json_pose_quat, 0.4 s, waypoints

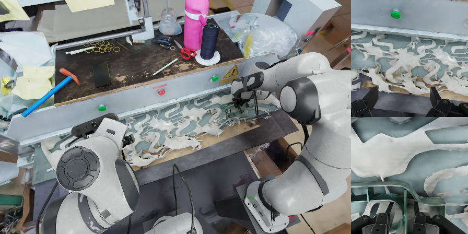R 518 -400 84, 0 -1 -100, -4 -100 1, 34. L 347 323 421, 47 2 -88, 11 -99 3, 84. Camera 79 181 1010, 46 -15 -88, -31 -95 0
{"right": {"position": [0.518, -0.400, 0.084], "rotation": [0.005, 1.000, -0.021, 0.002], "gripper": 0.034}, "left": {"position": [0.347, 0.323, 0.421], "rotation": [0.003, 0.969, 0.057, 0.241], "gripper": 0.084}}

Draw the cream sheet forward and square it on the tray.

{"right": {"position": [0.501, -0.426, 0.135], "rotation": [0.002, 0.991, -0.134, -0.001]}, "left": {"position": [0.346, 0.399, 0.330], "rotation": [0.001, 0.947, 0.259, 0.188], "gripper": 0.069}}
